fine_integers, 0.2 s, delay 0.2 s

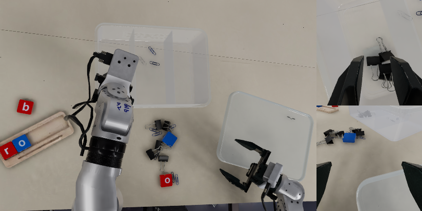R 242 -148 56, 51 84 -20, 85 -52 1, 82. L 426 144 62, 52 -14 -84, -29 -96 -1, 31. Camera 293 208 700, 11 -25 -96, 0 -97 25
24156,-14766,5552,-17819,-10041,-14653,8180,42612,14390,6240,29200,-4325,8590,3111

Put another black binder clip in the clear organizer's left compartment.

24164,-14773,5555,-17822,-10041,-14657,8180,36133,12939,11780,28366,-5705,9095,3546
